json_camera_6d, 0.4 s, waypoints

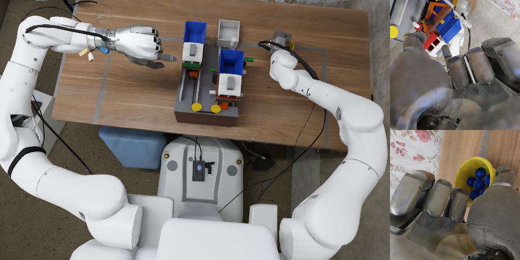R 407 -371 1071, 81 -20 55, 34 92 -17, 68, tips -71 -123 238, -69 -207 238, -29 -143 139, -8 -144 134, 11 -149 126. L -86 -214 738, 47 -11 87, 85 -21 -49, 35, tips -66 144 221, -65 190 222, -33 153 124, -12 156 120, 8 161 112. Camera 1037, 0 -20 -98
{"right": {"position": [0.407, -0.371, 1.071], "rotation": [0.474, -0.330, -0.816, 0.343, 0.923, -0.174], "gripper": 0.068, "thumb": [-0.071, -0.123, 0.238], "index": [-0.069, -0.207, 0.238], "middle": [-0.029, -0.143, 0.139], "ring": [-0.008, -0.144, 0.134], "little": [0.011, -0.149, 0.126]}, "left": {"position": [-0.086, -0.214, 0.738], "rotation": [-0.236, -0.972, 0.002, 0.849, -0.207, -0.485], "gripper": 0.035, "thumb": [-0.066, 0.144, 0.221], "index": [-0.065, 0.190, 0.222], "middle": [-0.033, 0.153, 0.124], "ring": [-0.012, 0.156, 0.120], "little": [0.008, 0.161, 0.112]}}

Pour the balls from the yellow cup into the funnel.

{"right": {"position": [0.409, -0.373, 1.068], "rotation": [0.471, -0.326, -0.820, 0.341, 0.924, -0.171], "gripper": 0.024, "thumb": [-0.071, -0.122, 0.238], "index": [-0.069, -0.208, 0.238], "middle": [-0.029, -0.143, 0.139], "ring": [-0.008, -0.144, 0.134], "little": [0.011, -0.149, 0.126]}, "left": {"position": [-0.086, -0.214, 0.738], "rotation": [-0.236, -0.972, 0.002, 0.850, -0.208, -0.484], "gripper": 0.038, "thumb": [-0.066, 0.144, 0.221], "index": [-0.065, 0.189, 0.222], "middle": [-0.033, 0.153, 0.124], "ring": [-0.012, 0.156, 0.120], "little": [0.008, 0.161, 0.112]}}
